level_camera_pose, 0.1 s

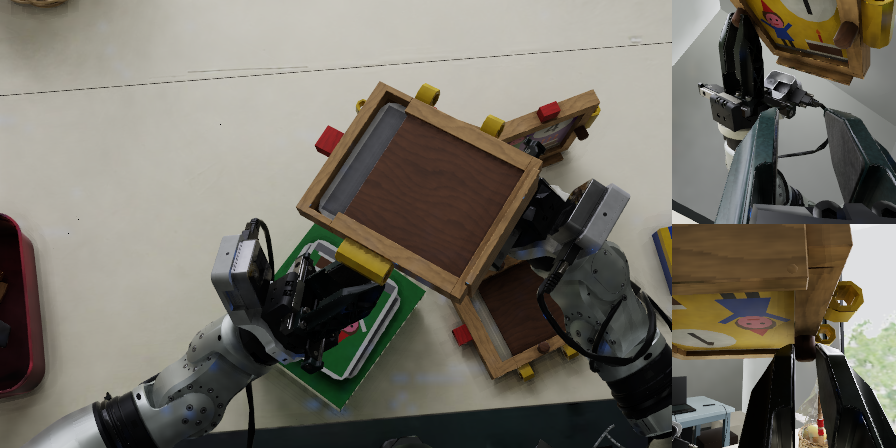R 85 600 234, -67 -61 42, 54 -2 84, 11. L 28 659 151, 71 -66 26, -13 -49 -86, 27. Camera 946, 0 96 28, 100 0 0
R521650308433439542554498584011 L507665288571434526487451414027

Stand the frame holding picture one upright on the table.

R522654310438436545540523589000 L507664288571434526487452413026
